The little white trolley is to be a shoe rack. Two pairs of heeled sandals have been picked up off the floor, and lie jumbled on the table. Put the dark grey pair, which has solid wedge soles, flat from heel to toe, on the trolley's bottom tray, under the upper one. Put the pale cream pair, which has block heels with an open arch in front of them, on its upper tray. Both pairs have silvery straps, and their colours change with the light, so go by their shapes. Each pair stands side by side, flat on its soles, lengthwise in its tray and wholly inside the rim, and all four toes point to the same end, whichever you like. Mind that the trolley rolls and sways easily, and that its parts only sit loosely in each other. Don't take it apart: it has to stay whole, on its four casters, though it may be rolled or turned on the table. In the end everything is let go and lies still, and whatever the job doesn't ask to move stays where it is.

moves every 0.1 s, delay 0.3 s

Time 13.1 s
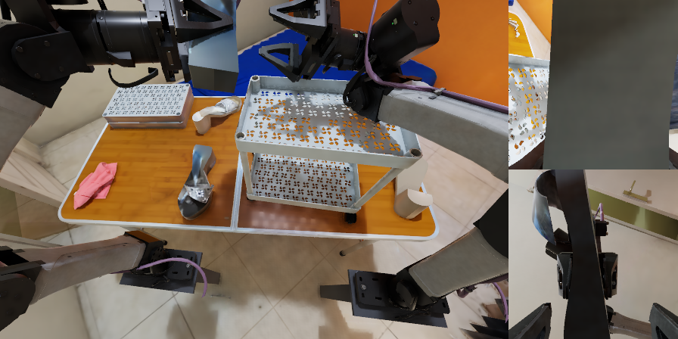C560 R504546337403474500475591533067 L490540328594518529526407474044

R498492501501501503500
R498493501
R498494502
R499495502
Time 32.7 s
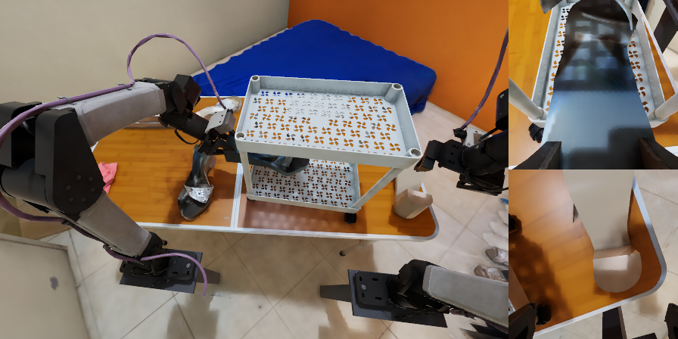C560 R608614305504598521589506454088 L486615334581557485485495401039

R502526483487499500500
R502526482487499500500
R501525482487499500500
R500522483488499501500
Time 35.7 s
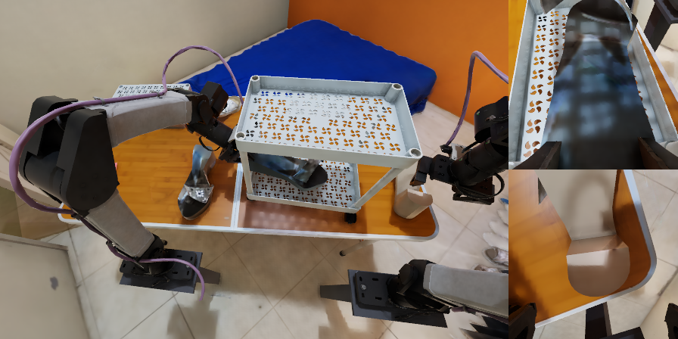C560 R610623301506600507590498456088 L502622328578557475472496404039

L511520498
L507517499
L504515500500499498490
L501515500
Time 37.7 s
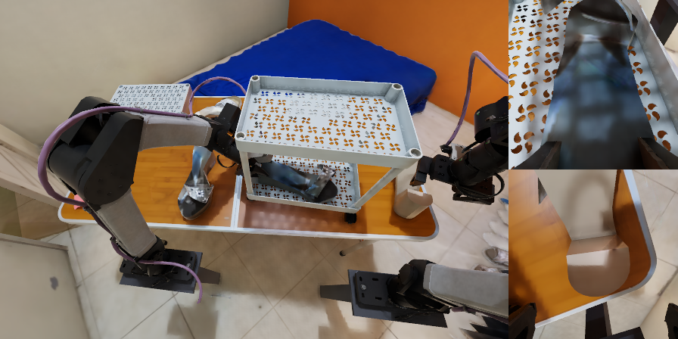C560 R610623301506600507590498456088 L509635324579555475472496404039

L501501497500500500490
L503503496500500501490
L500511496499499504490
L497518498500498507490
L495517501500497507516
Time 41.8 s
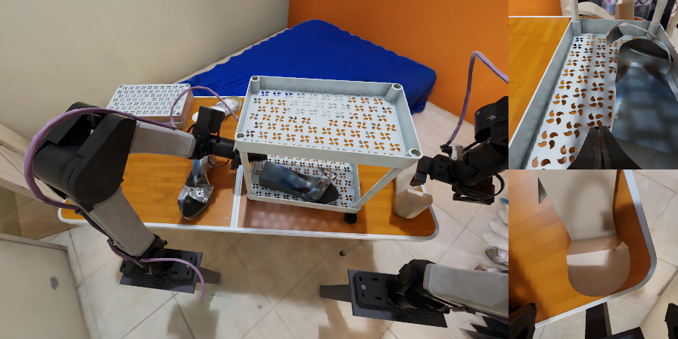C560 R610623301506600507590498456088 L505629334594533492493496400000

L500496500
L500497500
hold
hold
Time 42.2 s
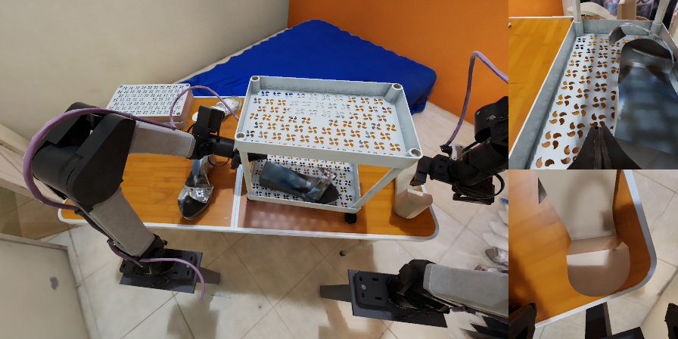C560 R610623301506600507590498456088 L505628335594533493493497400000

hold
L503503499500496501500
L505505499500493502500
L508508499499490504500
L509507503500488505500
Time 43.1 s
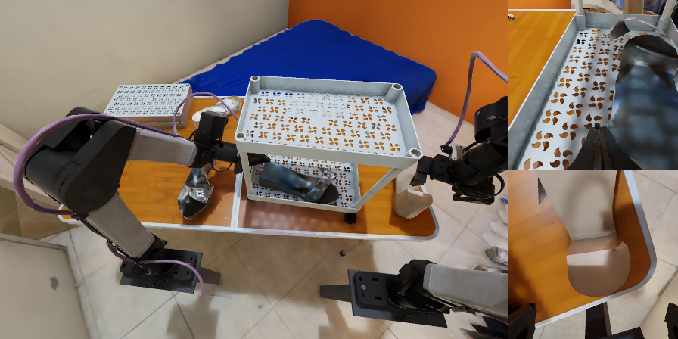C560 R610623301506600507590498456088 L508631333592538500501497400000

L506511506499494513500
L506509505499496513500
L500507498499501511525
L494504493499505510525
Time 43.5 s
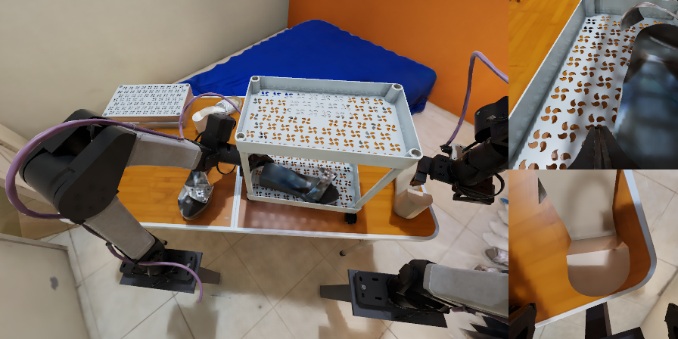C560 R610623301506600507590498456088 L510634333588547506508498400000

L491502489499508508518
L493501490499507506500
L493500491499506503526
L493499491499506501525
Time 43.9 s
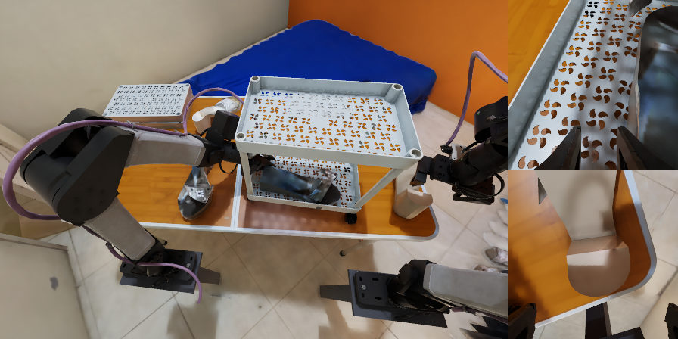C560 R610623301506600507590498456088 L510635332583556505506499400024

L493497491499507500514
L494497489498508500500
L493496489498508500500
L495496492498507499500
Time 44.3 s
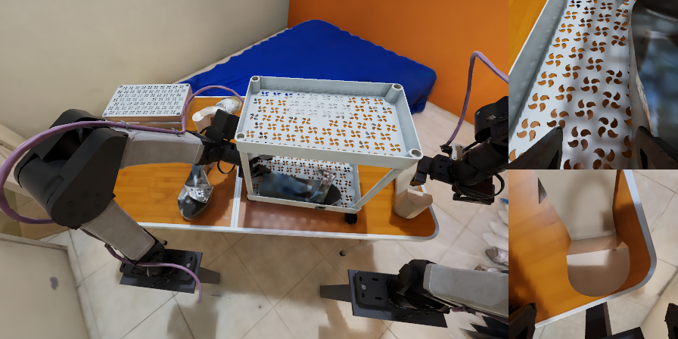C560 R610623301506600507590498456088 L509636329581559501501500400049

L496497494498505499500
L498497497498503499500
L498497498498502499500
L499497499
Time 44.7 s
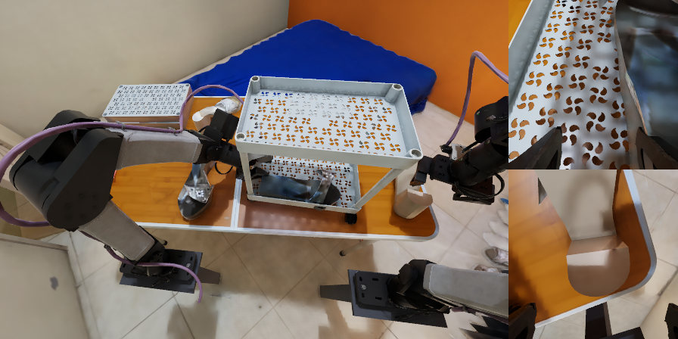C560 R610623301506600507590498456088 L507635327581559496495500400049

L499497499
L499497499
L500497500
hold
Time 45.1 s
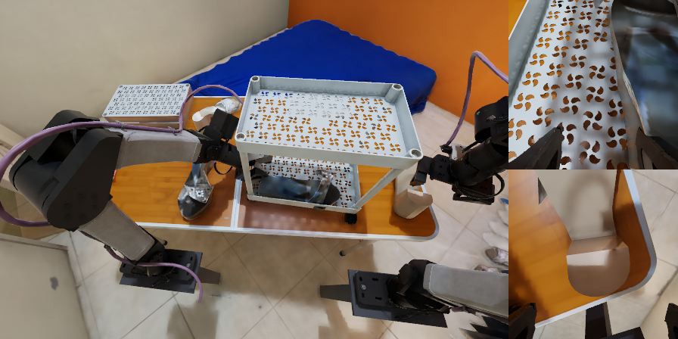C560 R610623301506600507590498456088 L507635327581559495494499400049

hold
hold
hold
hold
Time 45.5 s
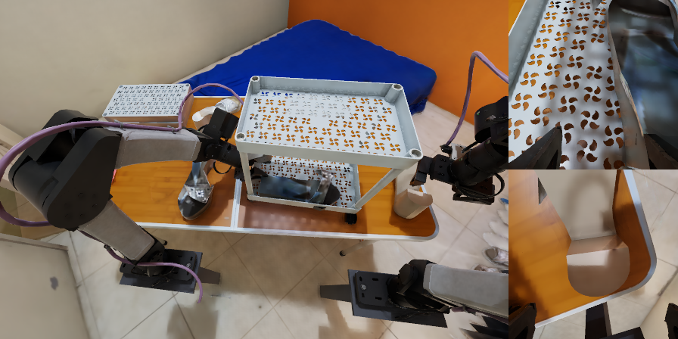C560 R610623301506600507590498456088 L507635326581558493493498400049

L491493504
L482487506
L472480508
L468476507
L464479502
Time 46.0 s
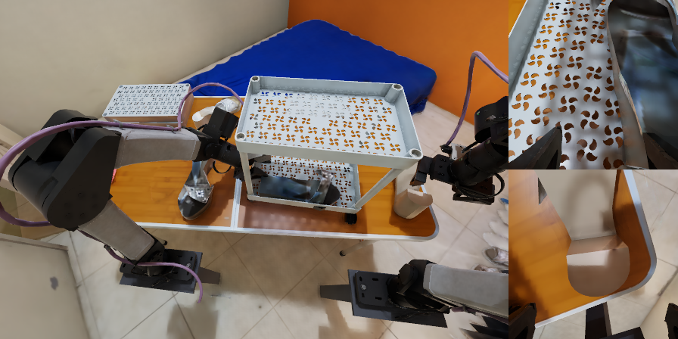C560 R610623301506600507590498456088 L505634327581558494494498400049

L462484498498503501500
L463489495495500504500
L465491495494498506500
L469492496491493509500
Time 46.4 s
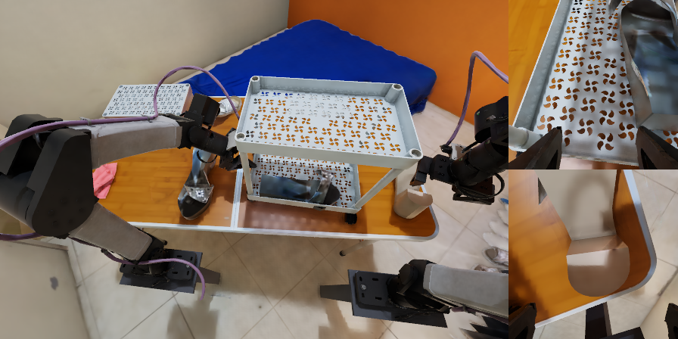C560 R610623301506600507590498456088 L494625333582557498497501400049

L470494498489488512500
L472498501486484515500
L471501504485481517500
L472504507484479518508
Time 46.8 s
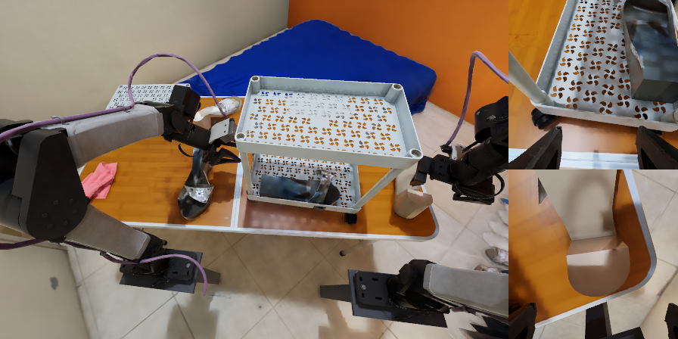C560 R610623301506600507590498456088 L484621334579561500502496400049

L471505508483478519508
L472506508483478520513
L472507508483477520509
L472511508482477520513
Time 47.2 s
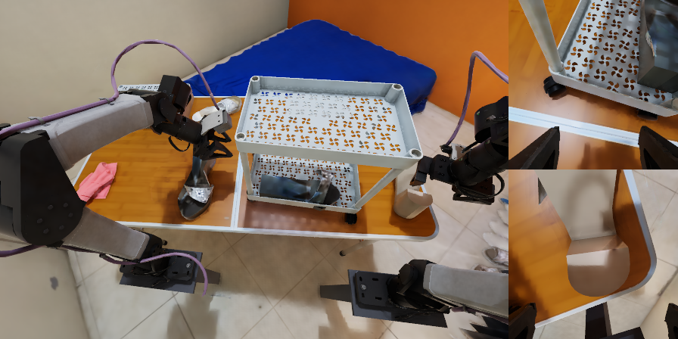C560 R610623301506600507590498456088 L477619338571571505520487403057

L472515507481476520508
L472516508481476520513
L472515507482476520509
L472515507482476520513
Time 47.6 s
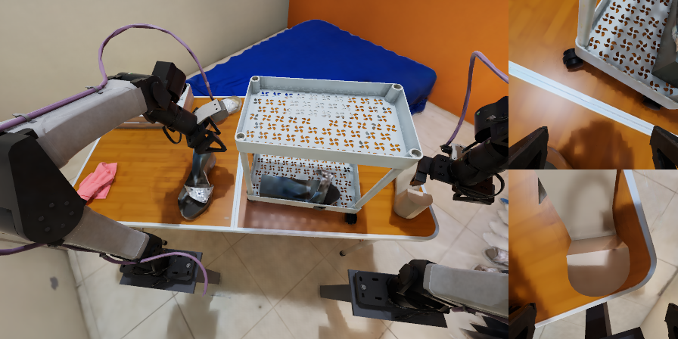C560 R610623301506600507590498456088 L471617342558581509541481411073

L472515506482475520508
L472516506482475521505
L472516505482475521500
L473517504483476521500
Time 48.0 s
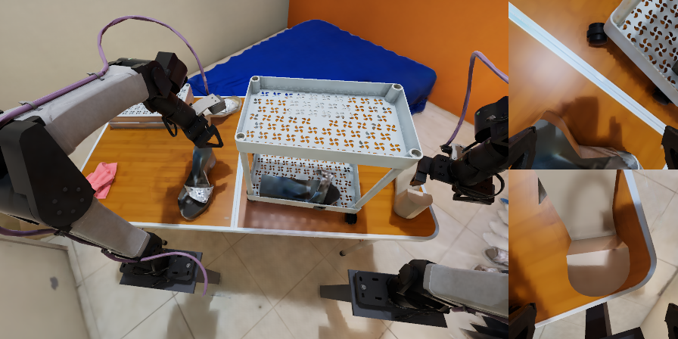C560 R610623301506600507590498456088 L465617346544589509561478424088

L473518502483476521500
L474519500483477521500
L475519499484477521500
L477520498484478521500
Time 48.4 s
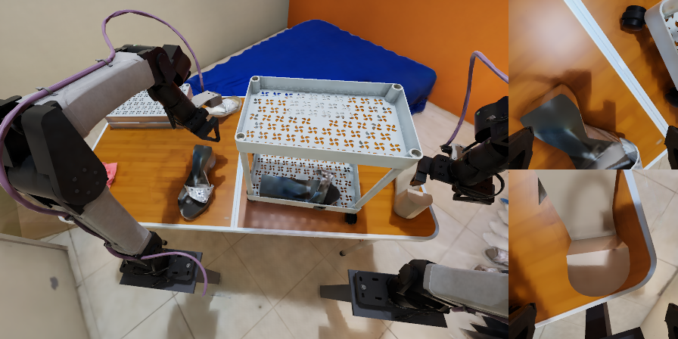C560 R610623301506600507590498456088 L460619350528596505579480442088

L478521497484479520500
L481518495487484516500
L484518493489486515500
L486517492490488514500
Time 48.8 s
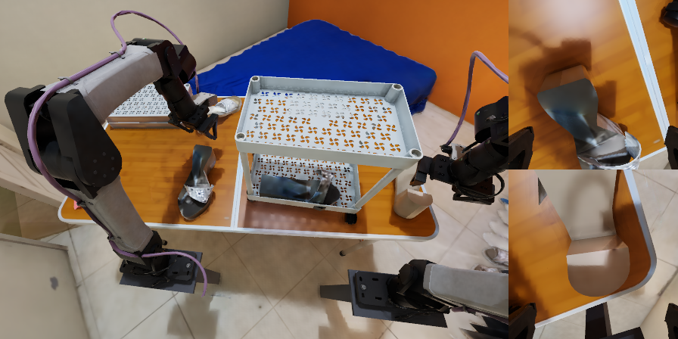C560 R610623301506600507590498456088 L454623352514599498591486462088

L488517495491489513500
L489518495491491513500
L491516494492493511500
L492515494492493511500
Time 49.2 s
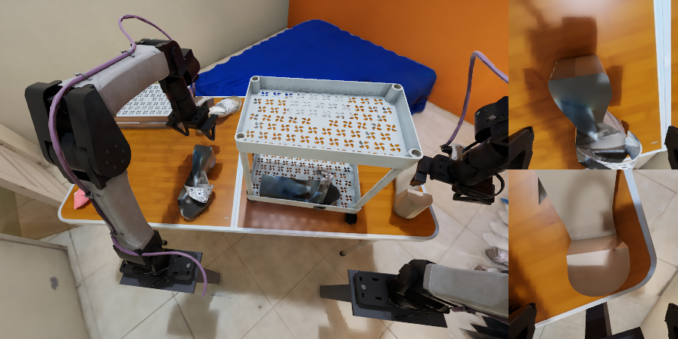C560 R610623301506600507590498456088 L452626352507599492596491474088

L492515494492493511500
L493513494493495510500
L493512493493497509500
L493509492494499508500
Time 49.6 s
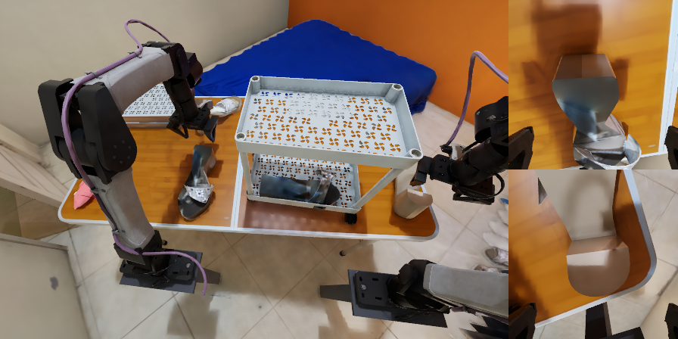C560 R610623301506600507590498456088 L451628353504599489598494481088

L494508493495499507500
L494509492495500507500
L494509493495500507500
L495508493496500506500
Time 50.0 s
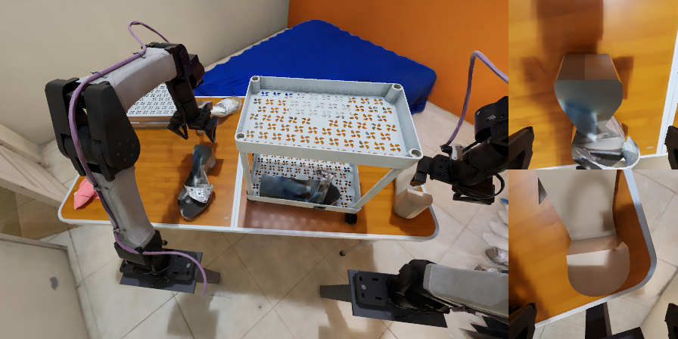C560 R610623301506600507590498456088 L450629353503599487598495483088

L496506495497500504500
L497502497498500503500
L498502497
L499502498
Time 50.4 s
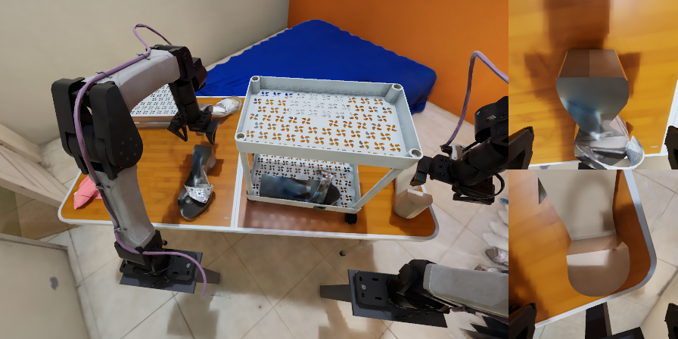C560 R610623301506600507590498456089 L449630352498599485599499484088

L501501499
hold
hold
hold
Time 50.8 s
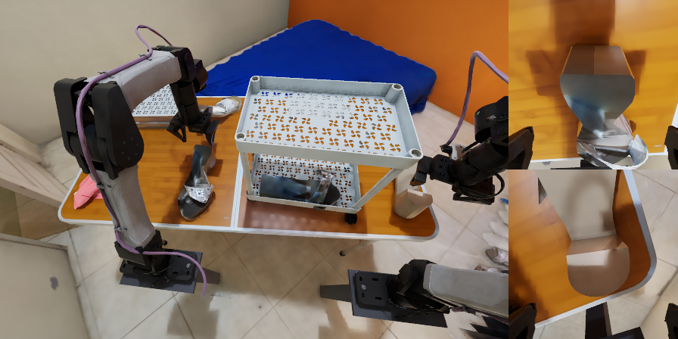C560 R610623301506600507590498456089 L449631351496599483599501483088

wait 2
L500512498
L499524496
L499534495
L501534500504500498500
L502530506506500498500
L503526510507500498500
L503522512507500498500
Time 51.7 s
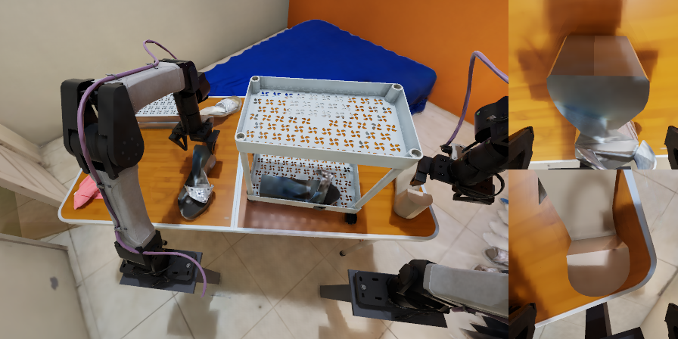C560 R610623301506600507590498456089 L448641346495597478599502483089

L503522510506500498500
L503516508505500498500
L502510507504500499500
L502504508504500499460
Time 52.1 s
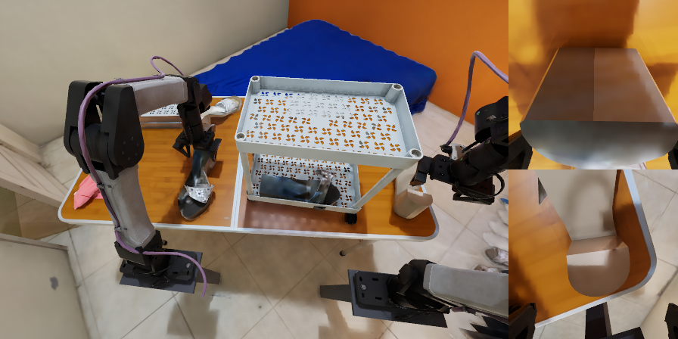C560 R610623301506600507590498456089 L448648346495598480599501483089

L502502507503500499460
L502502505502500499460
L502501504502500499460
L501501503501500499460
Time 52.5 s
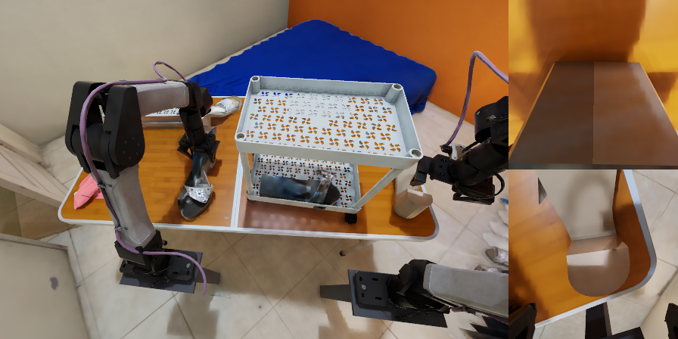C560 R610623301506600507590498456089 L448650347496598482599501483050

L501501503501500499460
L501501503501500499460
L501490504
L500479503
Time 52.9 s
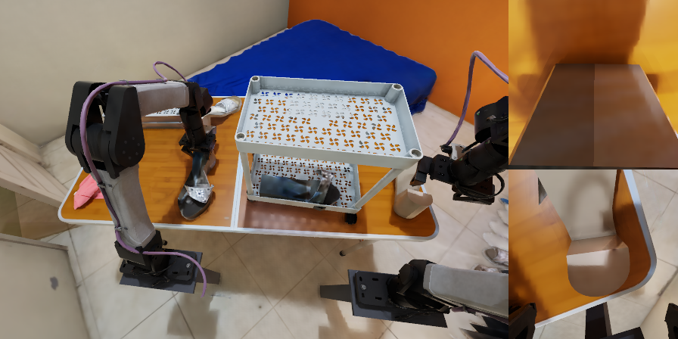C560 R610623301506600507590498456089 L448650347496598482599501483044

L501464503
L500450502
L499442496
L497438490
L496451485497500501490
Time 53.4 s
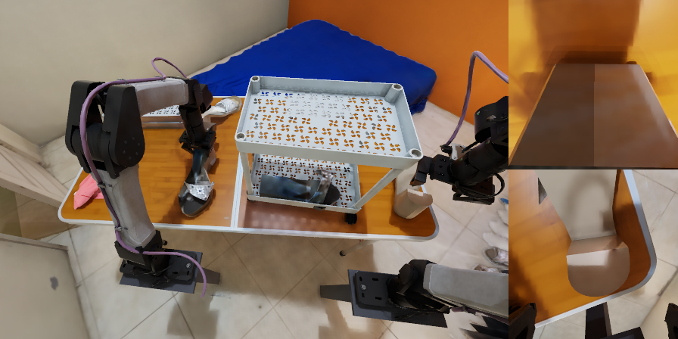C560 R610623301506600507590498456089 L449646351497599486599501483044

L496463483497500501490
L495473483497500501490
L496478486
L497478489
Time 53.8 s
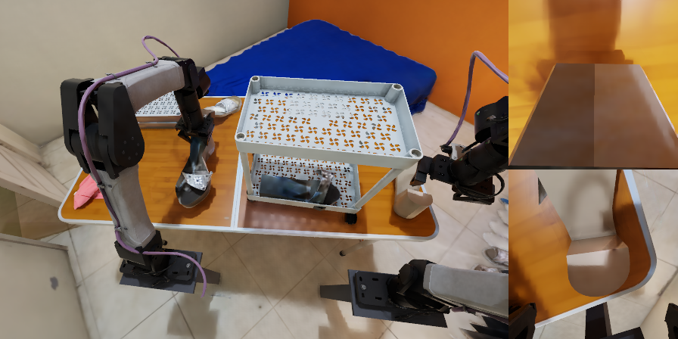C560 R610623301506600507590498456089 L449636352497599486599501483044

L497479491
L498480492
L498485494
L499493495
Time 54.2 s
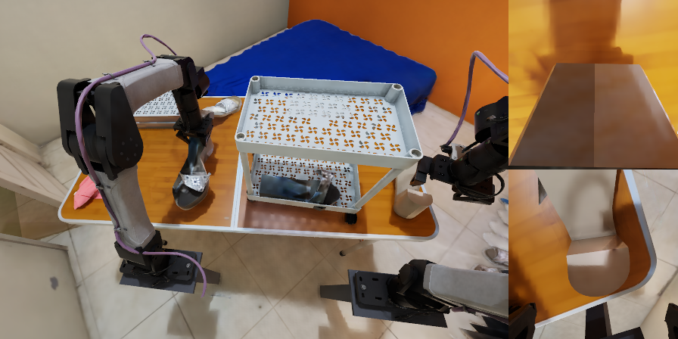C560 R610623301506600507590498456089 L449634350496599484599501483044

L499500497
L500503499
L500503501
L500503501
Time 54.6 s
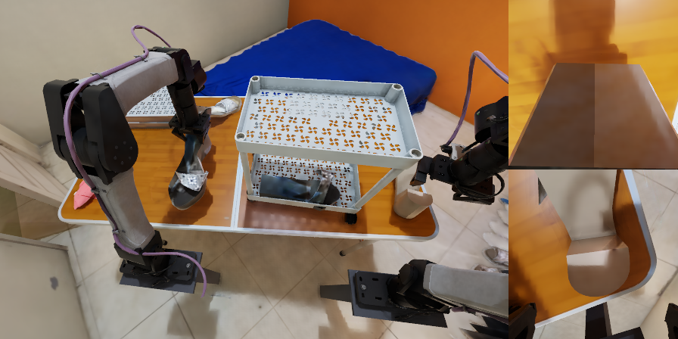C560 R610623301506600507590498456089 L448630348496599484599501483044

L500503501
L500503501
L500503501
L500503501
L500502501
L500503501
L500502501
L500502501
L500502501
L500502500
L500502500
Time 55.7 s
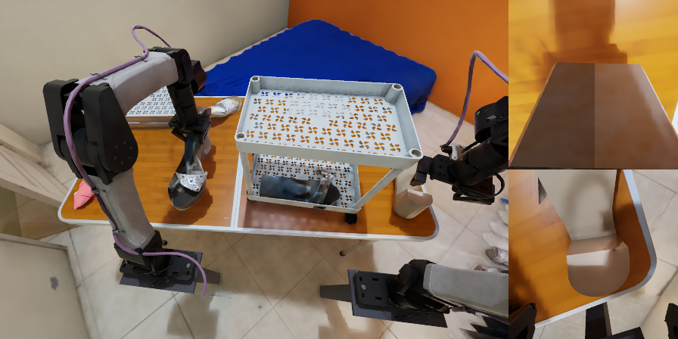C560 R610623301506600507590498456089 L448630348496599484599501483044

L500502500
L497502497499494500490
L493502495499488499490
L489501492499481499490
L487499489499476498490
L485495490501472498490
L486490491503471497490
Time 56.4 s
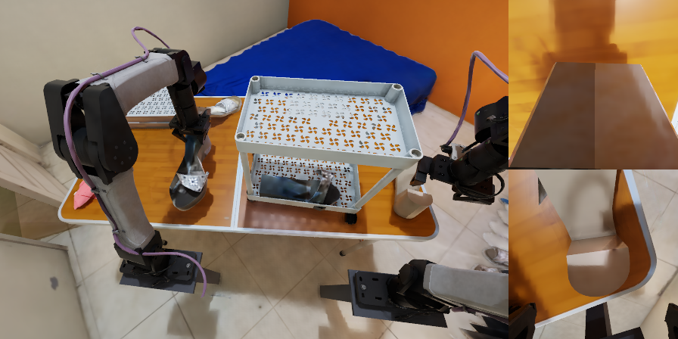C560 R610623301506600507590498456089 L447632347497598482599502490044

L488488491504471497490
L489489491504470497490
L490490491503470497490
L491491491503470497490
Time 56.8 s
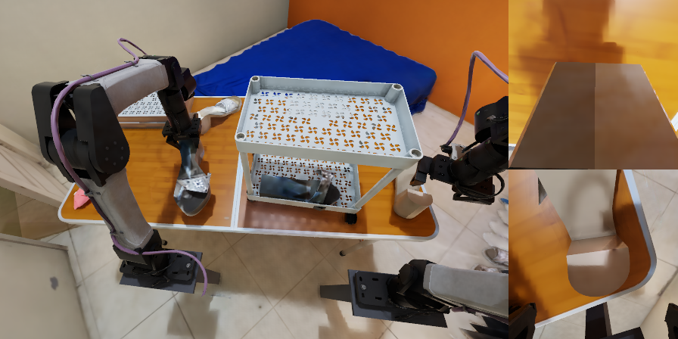C560 R610623301506600507590498456089 L442632344502598481599502517044

L491491492502470497490
L492491492502470497490
L492491493502470497490
L493492493503470497490
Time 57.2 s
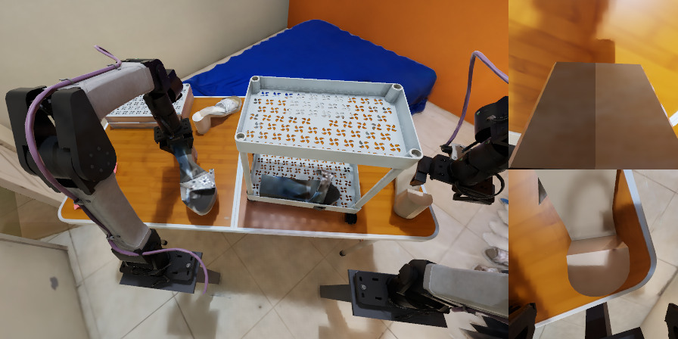C560 R610623301506600507590498456089 L437632341507598483590501544044

L494492493503470497490
L494492494503470497490
L495492495503470497490
L496492495502469497490
